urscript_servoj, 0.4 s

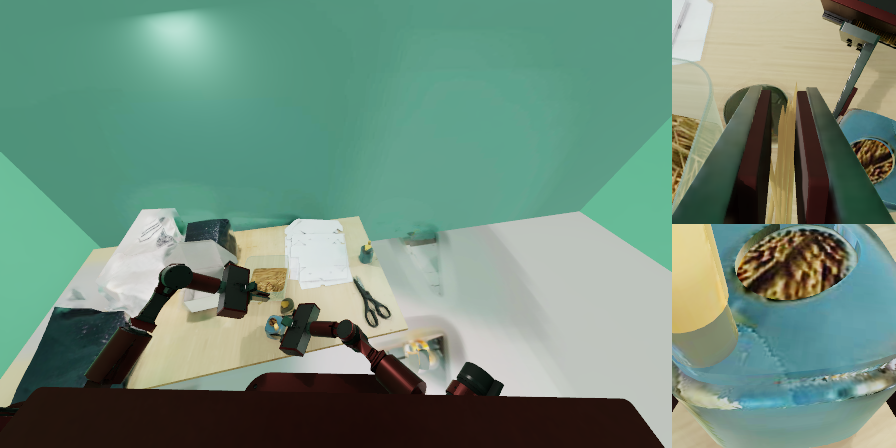R joints 126 -108 -133 -27 82 32 -86, 442 199 38, 24 82 -52, 96 -28 0, 59. L joints -95 -81 106 -105 -49 80 57, 499 242 143, 18 -70 -69, -97 -22 -3, 8. Torso joints 270. Base. Camera 95 0 875, 73 0 -68, 1 -100 1
servoj([2.2037, -1.8894, -2.3160, -0.4668, 1.4387, 0.5556, -1.4974]) # right
rq_move(93) # right
servoj([-1.6613, -1.4167, 1.8471, -1.8261, -0.8490, 1.3963, 0.9958]) # left
rq_move(234) # left
set_torso([0.270])
set_base([0.000, 0.000, 0.0000])

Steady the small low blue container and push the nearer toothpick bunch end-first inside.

rq_move(205) # right
servoj([-1.5456, -1.4409, 1.7132, -1.7785, -1.0975, 1.2677, 1.2255]) # left
rq_move(255) # left
set_base([0.000, 0.000, 0.0001])
